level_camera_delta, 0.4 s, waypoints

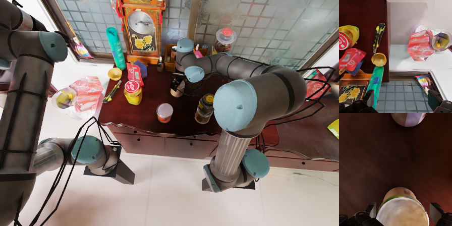R 83 871 630, 0 100 0, -73 0 -69, 87. L -447 530 588, 4 87 48, -100 0 8, 87. Camera 957, 2 89 46, 100 -2 0

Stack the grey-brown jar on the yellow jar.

R498520503 L500500500500500500501
